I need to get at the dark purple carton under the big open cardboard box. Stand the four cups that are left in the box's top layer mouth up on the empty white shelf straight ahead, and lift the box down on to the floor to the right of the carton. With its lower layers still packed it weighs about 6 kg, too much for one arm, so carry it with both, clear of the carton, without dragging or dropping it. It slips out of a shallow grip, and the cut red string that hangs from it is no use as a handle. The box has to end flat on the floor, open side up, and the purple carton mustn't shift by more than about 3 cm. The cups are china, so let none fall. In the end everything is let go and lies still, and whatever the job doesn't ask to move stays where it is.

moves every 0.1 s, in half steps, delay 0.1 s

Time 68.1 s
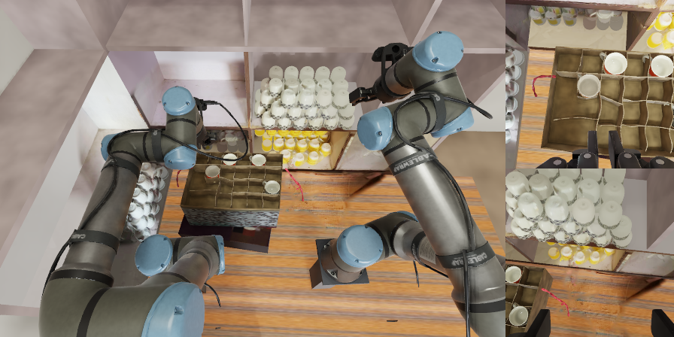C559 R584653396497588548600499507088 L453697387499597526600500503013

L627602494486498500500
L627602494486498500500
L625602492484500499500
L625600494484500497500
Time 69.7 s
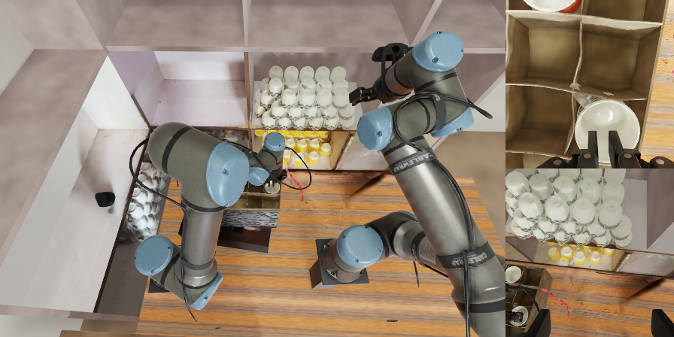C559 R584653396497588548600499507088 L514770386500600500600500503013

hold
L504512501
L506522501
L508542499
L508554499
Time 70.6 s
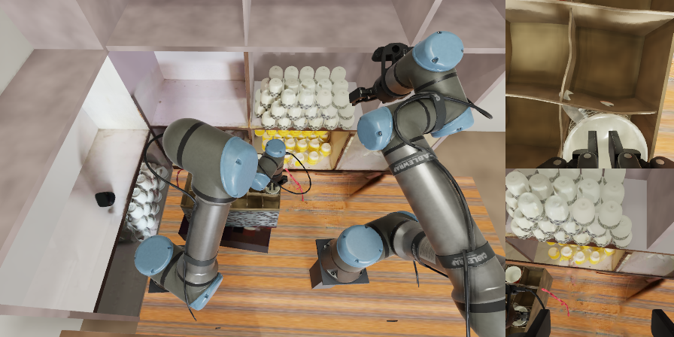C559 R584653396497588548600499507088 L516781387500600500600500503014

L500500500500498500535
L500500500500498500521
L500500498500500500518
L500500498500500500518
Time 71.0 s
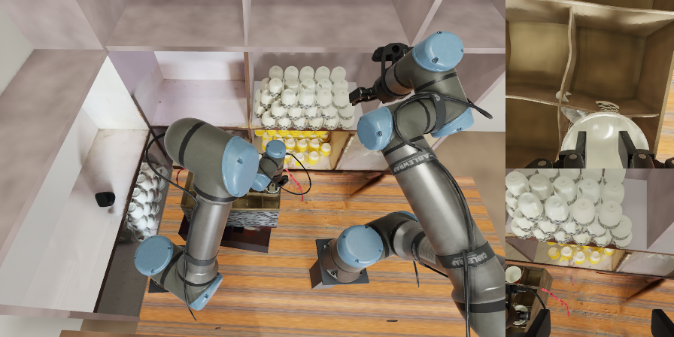C559 R584653396497588548600499507088 L516781387500600500600500504032

L500500500500500500518
L500500500500500500518
L500500500500500500518
L500500500500500500518
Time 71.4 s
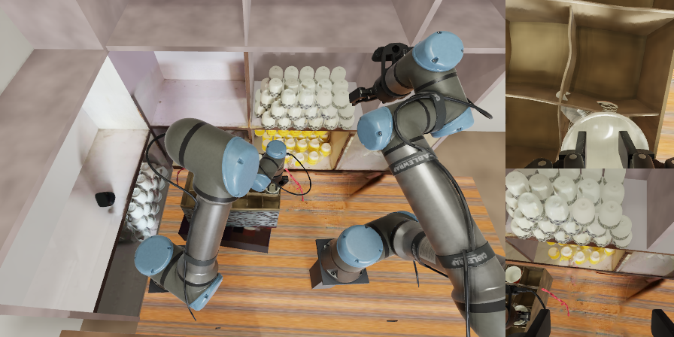C559 R584653396497588548600499507088 L516781387499600500600501504032

L500500500500500500518
L500480500500500500518
L500460500500500500518
L500418500500500500518
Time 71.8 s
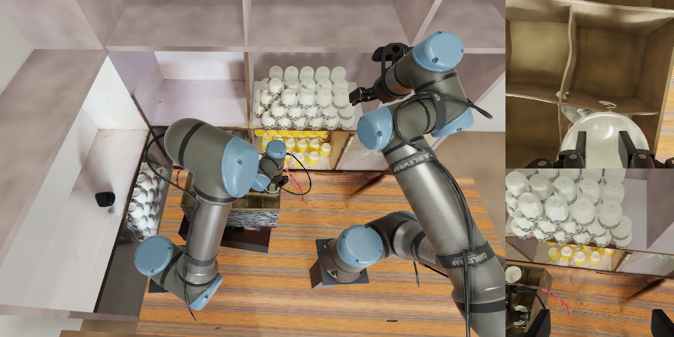C559 R584653396497588548600499507088 L516780386500600500600500504032

L500390502500500500518
L475378526502500500518
L450386549504500499518
L412416579504500499518
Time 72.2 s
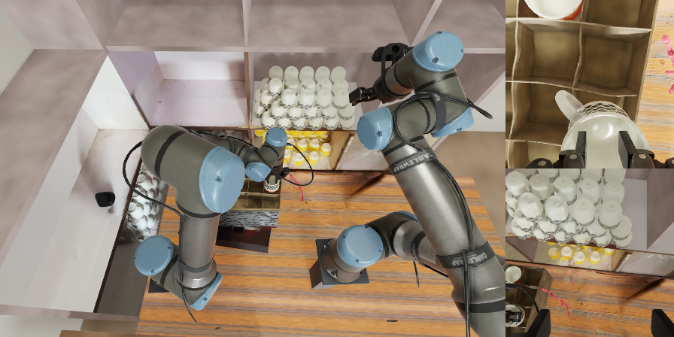C559 R584653396497588548600499507088 L513762388499600500600501504032

L394438594504500499518
L380456604504500501518
L380454604506500501518
L382454605506500501518
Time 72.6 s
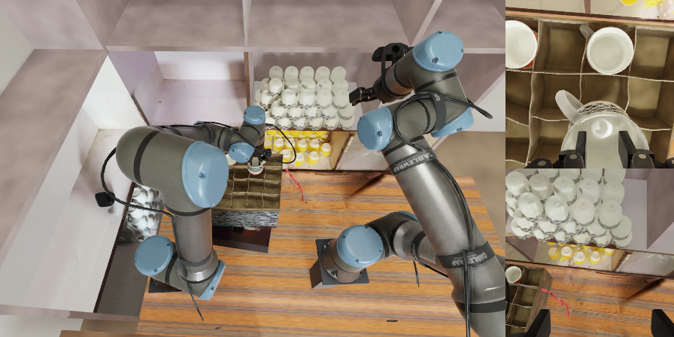C559 R584653396497588548600499507088 L494751405500600502600500504032

L382454605506500501518
L382456605506500501518
L384456607506500501518
L408466619504500501518
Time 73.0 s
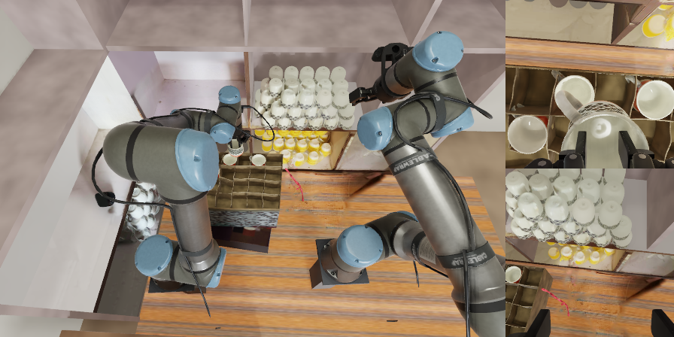C559 R584653396497588548600499507088 L473743424499600506600500504032

L432478631502500500518
L469496641500500500518
L491504642500500500518
L506510641500500500518
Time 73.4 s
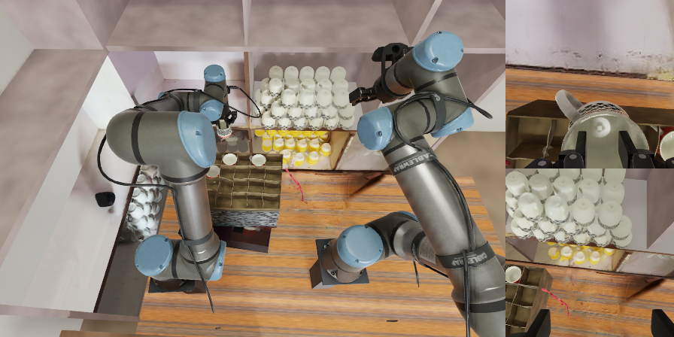C559 R584653396497588548600499507088 L462739448499600507600500504032

L506508637500500500518
L507508608500500500518
L505508584500500500518
L503512547500500500518
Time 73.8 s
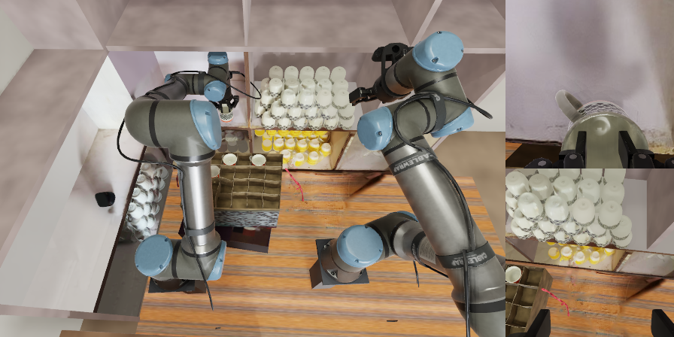C559 R584653396497588548600499507088 L463740471499600507600500504032

L501516533500500500518
L500522512500500500518
L500524510500500500518
L499516504500500500482
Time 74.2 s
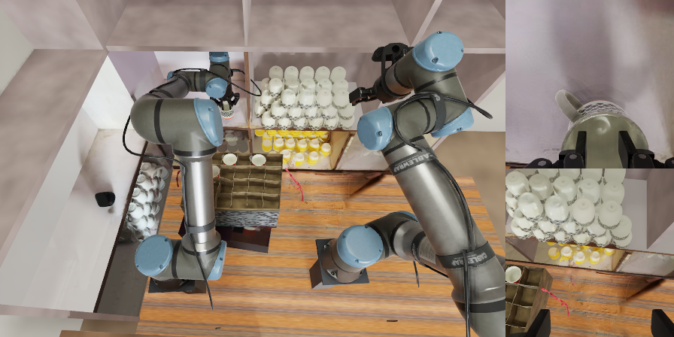C559 R584653396497588548600499507088 L463743476500600507600500504032

L500510500500500500482
L500502502500500500482
hold
hold
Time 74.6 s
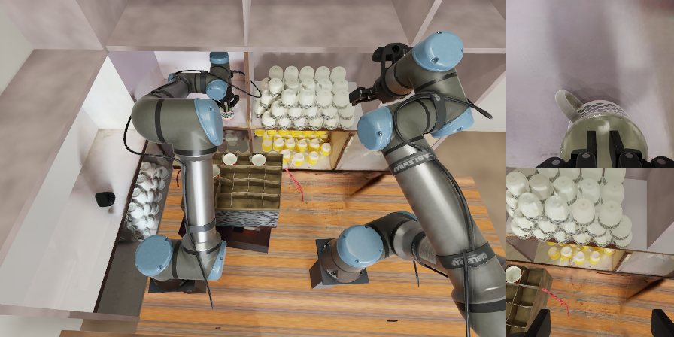C559 R584653396497588548600499507088 L463745476500600507600500504014

hold
L500500500
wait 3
L500484500514500500500
L500470500528500500500
L499444492550500502500
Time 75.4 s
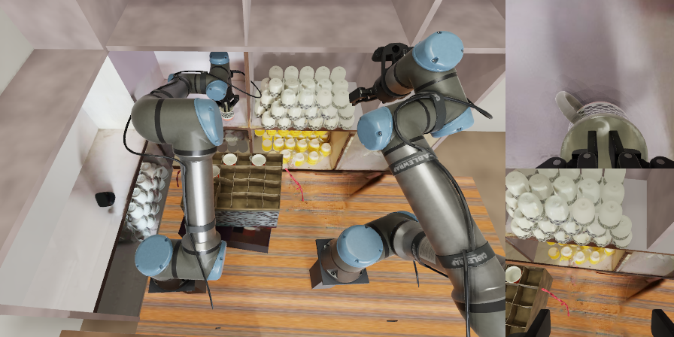C559 R584653396497588548600499507088 L463744477499599511600500504014

L502426488562500502500
L499442443544500501500
L495466406516500501500
L493488367
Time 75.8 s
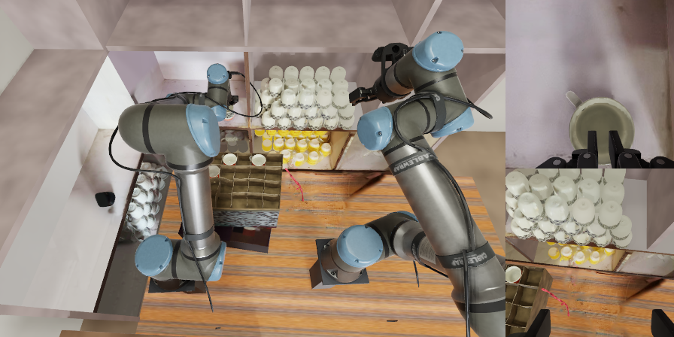C559 R584653396497588548600499507088 L463735471499592540600500504014

L495488357496500499500
L519510357492500499500
L544530367486500500500
L579562399476500500500
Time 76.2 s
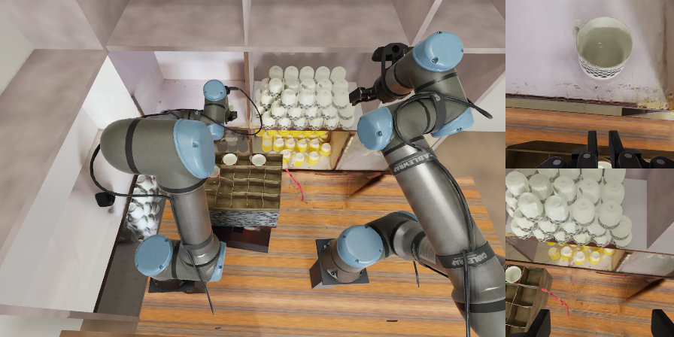C559 R584653396497588548600499507088 L464735446499593536600500504014

L595576424470500499500
L612588449468500499500
L613592453468500499500
L612594457466500499500
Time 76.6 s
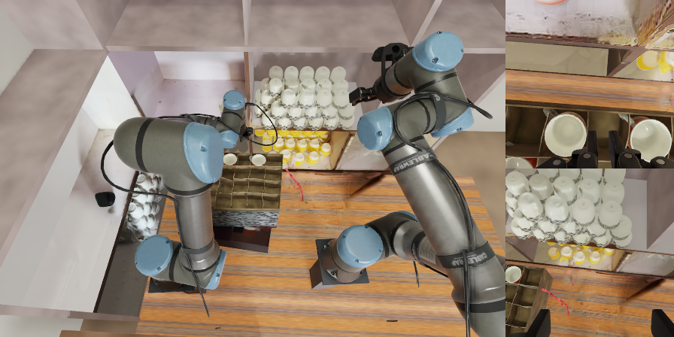C559 R584653396497588548600499507088 L481749432499598518600500504014

L608596457464500498500
L580598466476500498500
L554598478490502498500
L522578489
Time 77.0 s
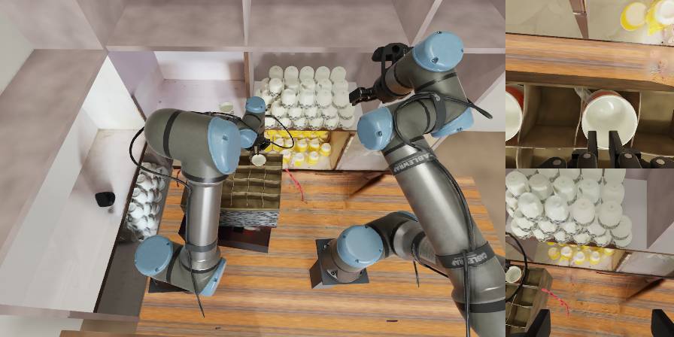C559 R584653396497588548600499507088 L498767425500600500600500504014

L511558494
L500528498
L500512498
hold
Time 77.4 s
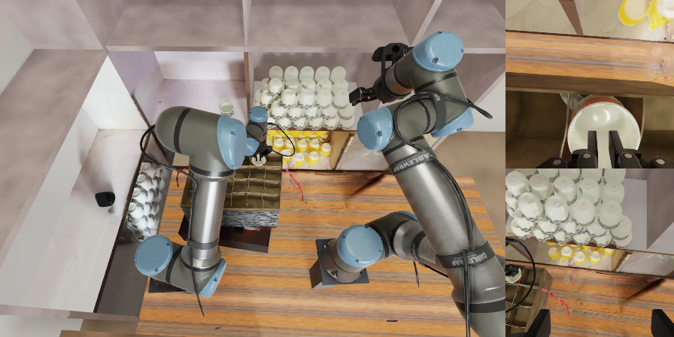C559 R584653396497588548600499507088 L500776424500600500600500503014

hold
L502514502
L503528505500498502500
L503540505
L502538502
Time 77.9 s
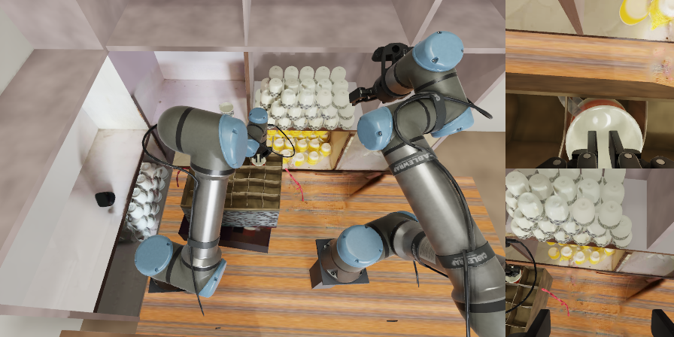C559 R584653396497588548600499507088 L501780425500600500600500504014

L500524500500500500535
L500510500500500500535
L500500500500500500534
L500500500500500500520
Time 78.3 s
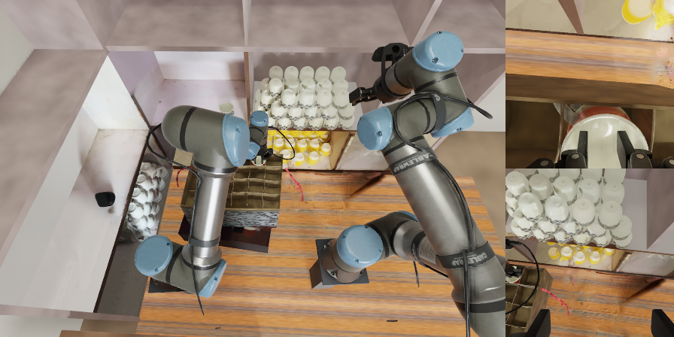C559 R584653396497588548600499507088 L501783425499600500600501504030

L500500500500500500518
L500500500500500500518
L500480500500500500518
L500460500500500500518
L500416502500500500518
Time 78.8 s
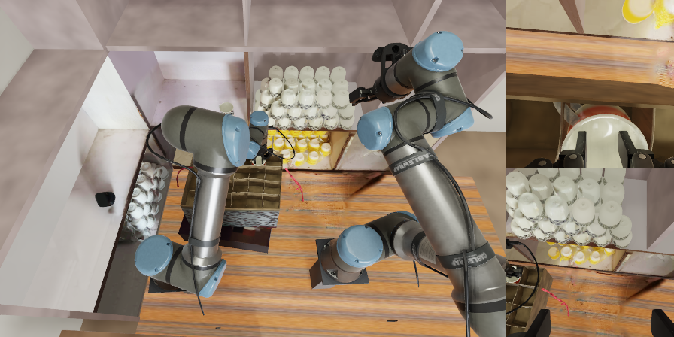C559 R584653396497588548600499507088 L501782424499600499600501504031

L500386502502500498518
L466372511504500499518
L431380515504500499518
L381408521504500501518
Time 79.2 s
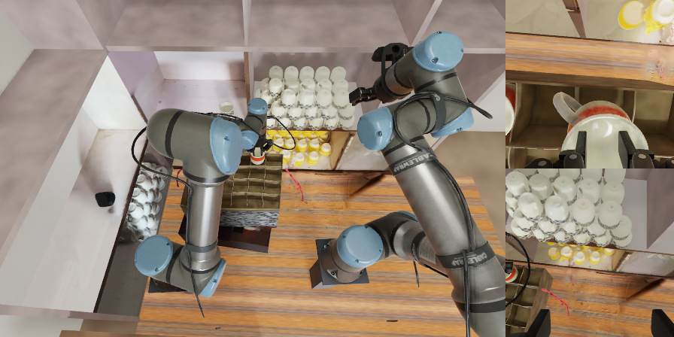C559 R584653396497588548600499507088 L497763425500600500600500504031

L360428524504500501518
L344444526506500501518
L346444526506500501518
L346444526506500501518
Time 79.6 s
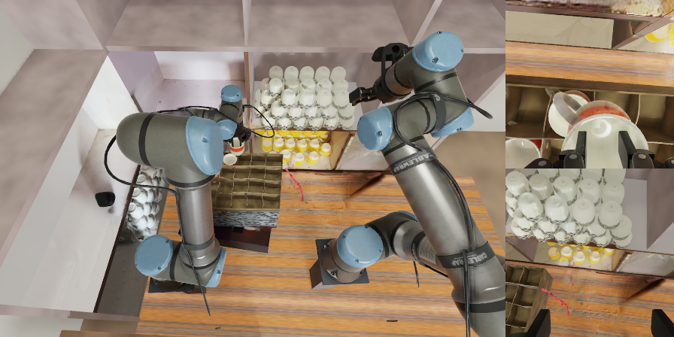C559 R584653396497588548600499507088 L469749430499600503600500504031

L346442528506500501518
L364450553504500499518
L384458581504500499518
L436478619502500498518
